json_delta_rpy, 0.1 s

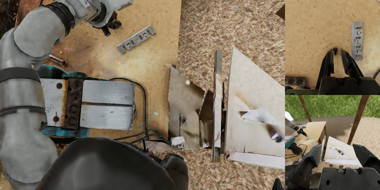R 167 -275 231, 88 40 -26, 40 -91 -4, 80. L 361 217 26, 33 -23 -91, -55 -84 2, 20. Camera 108 10 761, 14 7 -99, 45 -89 0

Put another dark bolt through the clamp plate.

{"left": {"position": {"x": -0.1, "y": 0.2, "z": -0.9}, "rotation": {"roll": 0.0, "pitch": 0.0, "yaw": 0.2}, "grip": 0.27}}
